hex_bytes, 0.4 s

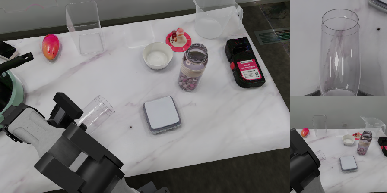R -245 762 238, 37 83 41, 74 0 -68, 73. Camera 804, 0 89 45, 100 0 0

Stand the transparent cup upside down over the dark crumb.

8017FA80A800800800002
